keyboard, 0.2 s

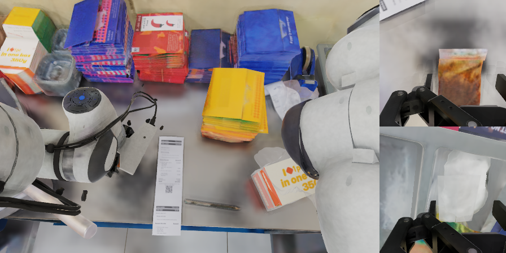R 562 697 469, -5 98 18, -99 -2 -17, 78. L -201 734 217, -1 100 -3, -39 -3 -92, 84. Camera 753, 1 91 41, 100 -1 0

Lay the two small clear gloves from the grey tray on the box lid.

R> f6 s1 x1 L> f6 x1
